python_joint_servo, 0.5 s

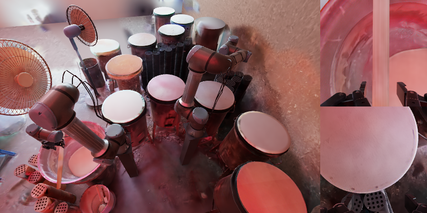R joints 35 -80 95 -105 -90 0, 424 -682 973, 0 0 -100, 82 57 0, 87. L joints 155 -71 127 -148 -92 -121, 91 778 735, 5 1 -100, 10 -100 -1, 55. Camera -548 115 1823, 62 -14 -77, -22 -98 0
right.servo_j([0.612, -1.395, 1.658, -1.834, -1.573, 0.002])
right.gripper.move(0.087)
left.servo_j([2.697, -1.236, 2.219, -2.585, -1.613, -2.115])
left.gripper.move(0.055)

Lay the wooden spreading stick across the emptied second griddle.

right.gripper.move(0.088)
left.servo_j([2.695, -1.155, 2.231, -2.673, -1.612, -2.117])
left.gripper.move(0.014)
